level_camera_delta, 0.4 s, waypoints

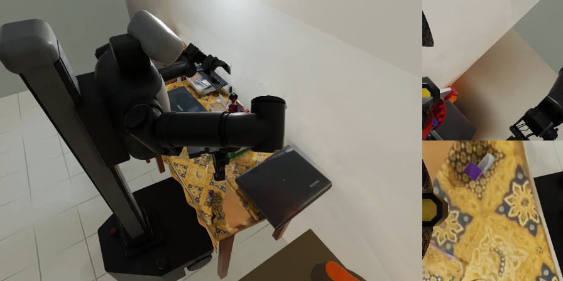R 32 893 600, -2 100 -2, -25 1 97, 37. L 66 657 991, 51 2 -86, -63 69 -36, 55. Camera 959, 0 74 67, 100 0 0

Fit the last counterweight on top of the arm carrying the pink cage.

R505465505501500499463 L500499499500500500501
